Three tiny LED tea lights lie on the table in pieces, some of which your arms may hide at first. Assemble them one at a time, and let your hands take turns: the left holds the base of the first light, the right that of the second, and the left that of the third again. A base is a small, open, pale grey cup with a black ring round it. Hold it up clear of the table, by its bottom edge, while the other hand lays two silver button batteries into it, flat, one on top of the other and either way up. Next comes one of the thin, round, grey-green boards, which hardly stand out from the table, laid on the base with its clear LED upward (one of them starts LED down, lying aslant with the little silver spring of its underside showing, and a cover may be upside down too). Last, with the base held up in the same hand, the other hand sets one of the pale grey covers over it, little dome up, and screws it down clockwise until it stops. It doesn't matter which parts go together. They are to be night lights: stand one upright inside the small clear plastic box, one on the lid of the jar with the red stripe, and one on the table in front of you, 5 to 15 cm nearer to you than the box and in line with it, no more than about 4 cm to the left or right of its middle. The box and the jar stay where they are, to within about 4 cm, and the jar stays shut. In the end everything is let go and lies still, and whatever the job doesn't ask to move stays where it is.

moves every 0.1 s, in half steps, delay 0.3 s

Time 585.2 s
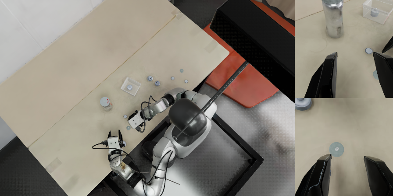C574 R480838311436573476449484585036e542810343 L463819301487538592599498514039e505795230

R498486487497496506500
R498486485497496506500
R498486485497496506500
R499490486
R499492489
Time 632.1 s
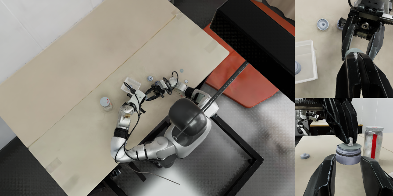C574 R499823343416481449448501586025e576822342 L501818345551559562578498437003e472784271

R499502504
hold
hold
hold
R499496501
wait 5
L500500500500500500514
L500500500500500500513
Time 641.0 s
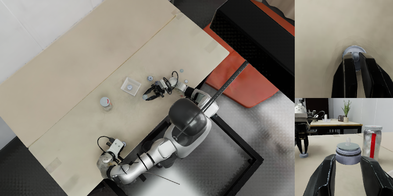C574 R499823344416481450449501586026e576822342 L472844286542572555581498441008e481780248

L526454540
L517478523
L505492513
L502492510
L500492508
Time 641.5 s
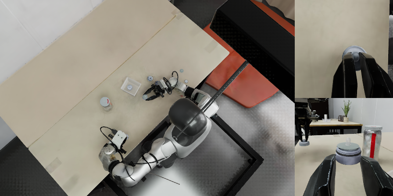C574 R499823344416481450449501586026e576822342 L476832295543572555580498440008e484770247

L502492510
L502492507
L500494506
L500496503
hold
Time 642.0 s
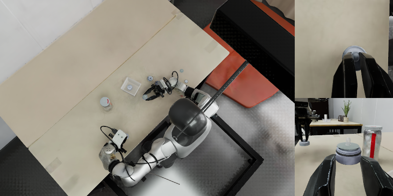C574 R499823344416481450449501586026e576822342 L476831295543571555580498440008e484770247

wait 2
R500502500500518500490 L507482520500496500493
R499502501500534500490 L513462542
R499500499501538501490 L525458558500494500493
R496496499503534503490 L530464565499494499493
R496498496501530501490 L534470566499494499493
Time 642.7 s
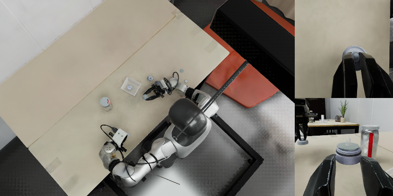C574 R499824344413481455454502589026e577822341 L477829298542571556580499440008e484770247

R497500494501530501490 L533472568497494500493
R497500494503528500490 L536474568497494500493
R498500496503528500490 L534474569497494500493
R498500493503520500490 L523484546
R498502493501520499490 L522486544
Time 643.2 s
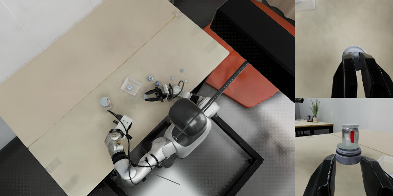C574 R499824345404480480479502598026e583824333 L483820313540570559583500444008e484769248

R498502493501522499490 L524484554497494500493
R500504492500524500490 L531480567
R498502490500518500490 L521488546496494502493
R498502490503516500490 L514496535496494502493
R498500490503514500490 L512500535497494503493
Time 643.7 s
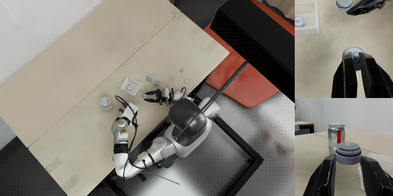C574 R499824345402481499499501600026e585825326 L490815327540570559584499445008e478775254

R499502489500512500490 L513498536
R499500489500510500490 L506498529
R499500489500508500490 L505500524
R499502489 L505500521
R499502489500504500490 L505500518
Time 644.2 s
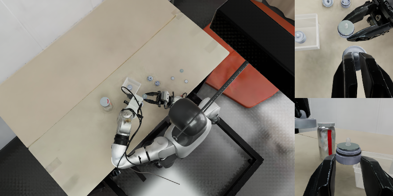C574 R499825346403481512512501599026e585826321 L495814335538571559585498447008e474779264

R499502489 L504500517
R499504489499504499490 L504498517501498501493
R498502487500504500490 L502498518
R498502487 L501498514
R499502486 L500498508
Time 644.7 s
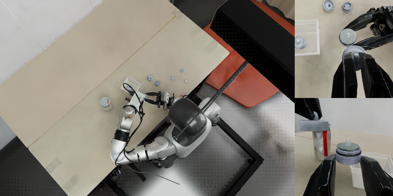C574 R499824346403481517518500598026e585826319 L497815339538571559585498447008e472780269

R499502486 L499498504
R499504486 L499496504
R498504487 L499496504
R500502492 L499496504
R500500494
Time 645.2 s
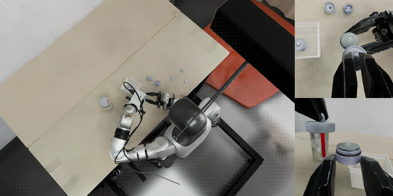C574 R499824346404481520520499598026e585826319 L498815340538571559586498448008e472781271

hold
hold
hold
hold
hold
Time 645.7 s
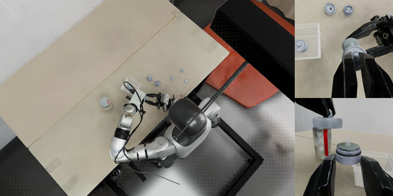C574 R499825344404481519519500598026e585826318 L498814341537571560585499448008e472780271

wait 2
L505502507
L509504514
L509506517
L508506512
L508506512
L510506512
L510506512
L505504507
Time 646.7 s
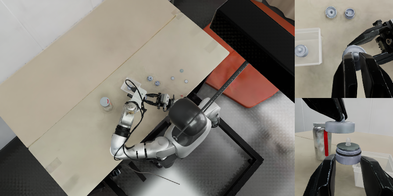C574 R499825344404481519519500598026e585826318 L499815344537571560585500448008e472781274

hold
hold
hold
hold
L501508499
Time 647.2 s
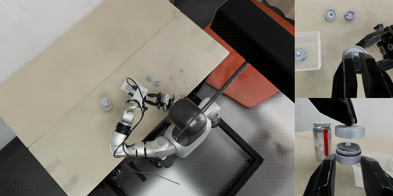C574 R499825344404481519519500598026e585826318 L500816346537571560585499448008e472782277

L501516499
L500522500
L500522500
L501520501
L500518500
L500514500
L500512500
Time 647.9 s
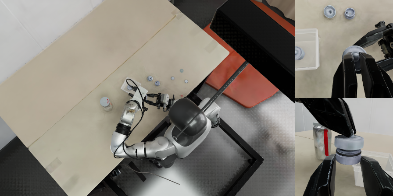C574 R499825344404481519519500598026e585826318 L500819345537571559586498448008e472784276

L500510500
L500508497
R501496499501486501490 L500508497499512501493
R500496497501470501490 L500508497499526501493
R499494499499460501490 L496508499499536501493
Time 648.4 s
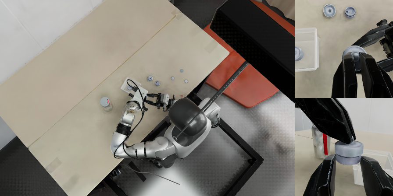C574 R499825345404482520520500598026e585826319 L500821346538571560585499448008e472785276

R500494500497460503490 L499506499499540501493
R500494500494460503490 L499508499499542501493
R500494500497458503490 L500506500500542503493
R500492500497458503490 L500504500501542501493
R501492499499458504490 L500504500501542501493
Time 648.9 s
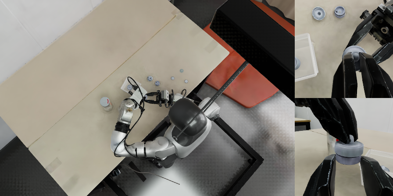C574 R499826344401483497497500600026e585825327 L500821345550571550572498431008e472785278

R501492499497458503490 L500502500501540501493
R501492501499458504490 L499498501501540501493
R501492501499458504490 L500496503501540501493
R501492501497460503490 L499494501501540501493
R503494503497458503490 L499492501503540503493
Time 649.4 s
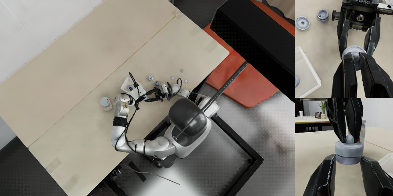C574 R499826344407483467466501594026e580823337 L500821345563571532547497412008e473785284

R501494501499458501490 L499490501504540501493
R501496501497472500490 L499494504504526501493
R503498503497488500490 L500496506504512501492
R503496503 L500496506
R502496504 L500494506
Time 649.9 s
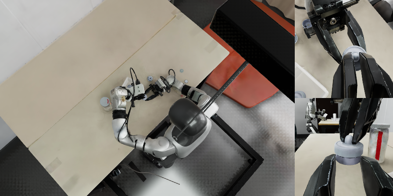C574 R498825344422481441439501579025e571821345 L500820345570571511519497402008e475786293

R502496504 L500494506
R502496504 L499494507
R501496501 L499496507
L499498504
hold
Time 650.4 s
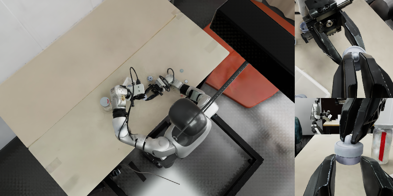C574 R498825344424480439437501578025e569820346 L500820344570571509516497401008e476786294

hold
L499498501500500500533
L499498501500500500533
L499500499499500499523
R495500509 L504502493497504497505
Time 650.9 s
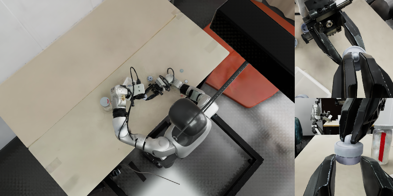C574 R499824344424480438437502577025e569820346 L500820345570571510516498401012e476786294

R498502509 L504502493
R497502506 L503502494
R499500504 L503502497
R499500504
hold
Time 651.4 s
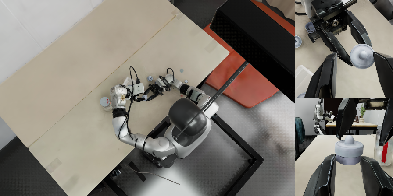C574 R499824343425480437435501576025e569820346 L500820346570571511517500401039e476786294

hold
hold
hold
L503504497
L504508493
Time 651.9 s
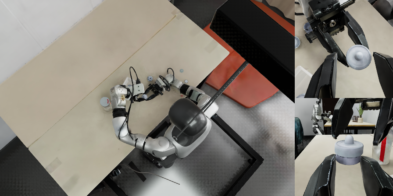C574 R499825343424480438436502577025e569820346 L500820346570570511516499401039e476786294

L505510491
L503508494
L503508497e497488497
L501506499499500501460e499486499
L500504497499500501460
L499504499499498501471
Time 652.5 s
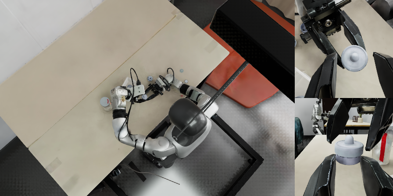C574 R499824344424480438436502577025e569820346 L501821344571570511516499401039e476787293

L499504499499500501471
L499504499499500501471
L499504499
hold
hold
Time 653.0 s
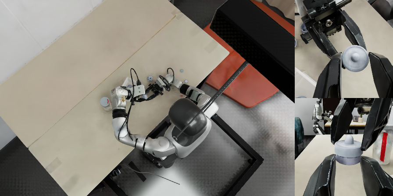C574 R499825343425480437436502577026e569820346 L501821344570570511516499401029e475785293

hold
R500498500500500500516
R500498500500500500516
R500498500500500500512
L501496501
L500496503
L499496501
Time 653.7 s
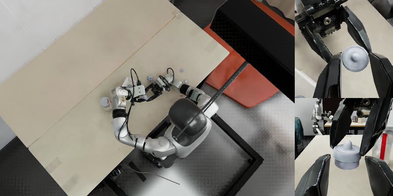C574 R499824343424480438436501577038e569820346 L501822344570571510516498401029e475785293

L499496501
R518504513 L499492501
R535506527 L499488501
R547500540500516497500 L493484499
R550494546501530496500 L484482496
R550486546501538496505 L476482494500484500490
R546482545501540499505 L469484493503468500490
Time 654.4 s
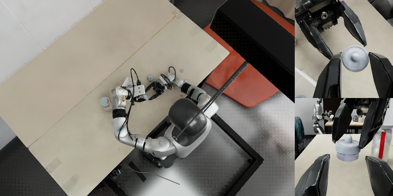C574 R502825346424481438437502578039e572819346 L501822344570571511516499401029e475785293

R548486549503542497500 L464484492503458500490e483470444
R549490550504540498500 L473488491501460499490e489472450
R549494553504542496500 L471492490499458499490
R552496553506542497500 L470496489498458496490
R552504553506542497500 L466492490500456497490
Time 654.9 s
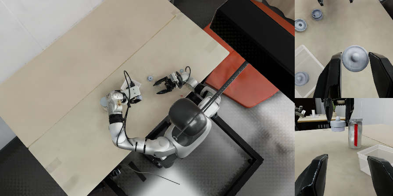C574 R514824357408486462462504592043e588818343 L493818343565571525535501406029e473782286

R551510551506542497500 L467492492500456497490
R533508535504528496500e525490485 L467492492500458497490
R518504516506514497500 L466492490500458497490
R506500505 L461492489501456499490
R504504501 L464492489501456499490
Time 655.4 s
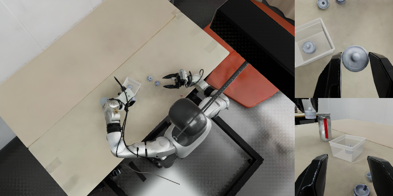C574 R525826367401490491491503600043e598816337 L485816340553571545564501423029e472777275

R506506500 L466494490501456499490
R506506500 L463494490499456499490
R503506500 L463494490499456499490
L461494489500456497490
L458492489501456499490
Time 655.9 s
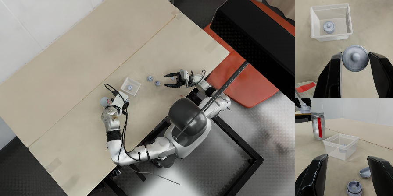C574 R526825368401490495495501600043e599815337 L476815338535571561586501449029e473775267

L458492489501456499490
L460494488500456500490
L460494488500456500490
L460494488501456499490
L458494489501454499490
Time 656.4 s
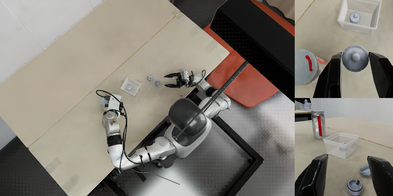C574 R526826368401491495495501600043e599815337 L467813336513571569598502481029e475773262

L473496491501470499490
L477498493499474499490
L473496491500474500490
L471496490500472500490
L480496495503482500490e499512499
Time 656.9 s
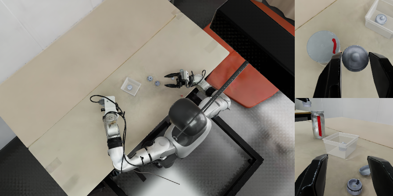C574 R526826368401491495495501600043e599815337 L459812334492571570600502510029e476772260

L480498495501482501490e497512500
L480496498501482501490
L479488500503482503490
L479496497500482500490
L479496497500482500490
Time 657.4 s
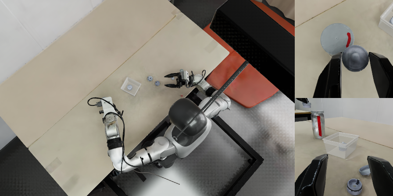C574 R526826368401491495495501600043e599815337 L455813333481571567597502525029e475774260

L484498496501486499490
L491498498501492499490
L496498499
L494498497
L496498499
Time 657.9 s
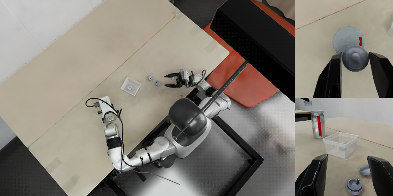C574 R526826368401491495495501600043e599815337 L452812332474571565594502535029e475774261

L496498499
L496500499
hold
hold
hold
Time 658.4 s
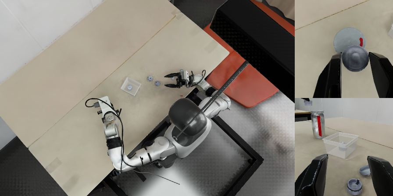C574 R526826368401491495495501600043e599815337 L451811333473571565593502536029e475774261

L487498520
L478498542
L475508539
L477520519
L487526505
L494522503
L499516501
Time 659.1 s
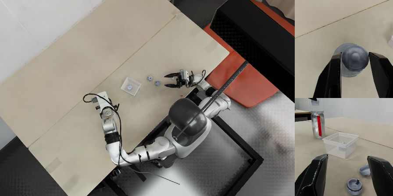C574 R526826368401491495495501600043e599815337 L449812339473570566593501536029e473776267

L500512503e499516501
L503510503e499516501
L503504503
hold
hold
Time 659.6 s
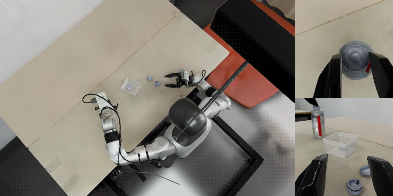C574 R526826368401491495495501600043e599815337 L447816339472571565593502538029e473778268

L503500503500502503514
L503500503499502501513
L503500503500502500511
hold
hold
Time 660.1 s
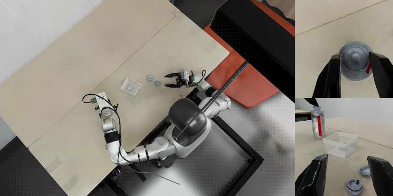C574 R526826368401491495495501600043e599815337 L447816339472571565593502537035e473779268

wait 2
L505482488
L509466476
L521468465
L524480465
L526490472
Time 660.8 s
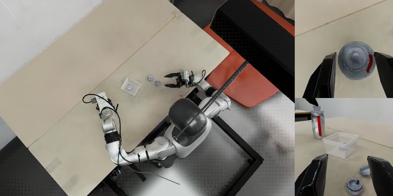C574 R526826368401491495495501600043e599815337 L447815338472571565593503537041e473778267

L522496476
L518496481
L515496484e506504484
L512498487e505506486
L511496485
